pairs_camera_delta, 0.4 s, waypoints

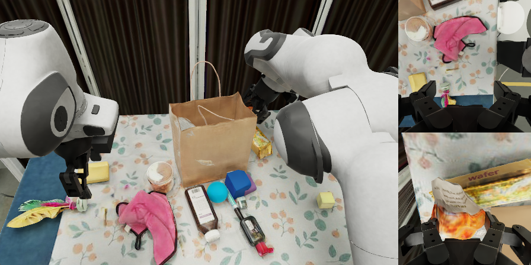R 157 -53 1015, -43 63 64, 20 76 -62, 60. L -222 90 620, 1 67 74, 1 74 -67, 85. Camera 818, 0 -65 -76

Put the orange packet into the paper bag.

R: position x=+11 y=-131 z=-156 rotation rx=-1.5 ry=-0.3 rz=-1.1 grip=-30
